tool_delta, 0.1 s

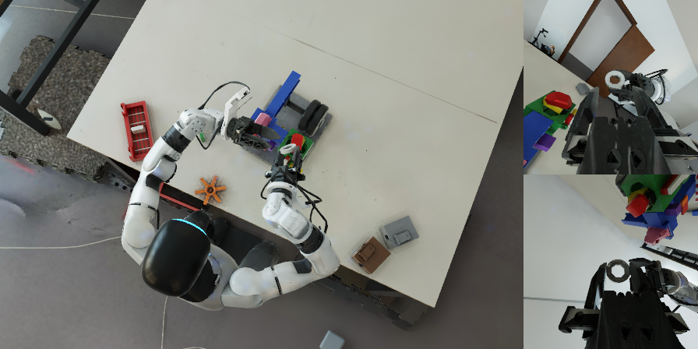R 68 1096 316, 19 33 92, -86 51 -1, 39. L 25 1096 342, 90 -19 -38, -40 -70 -59, 55. Camera 1398, 0 97 23, 100 0 0

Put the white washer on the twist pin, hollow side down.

R500500500500500500461 L500500509500500500501
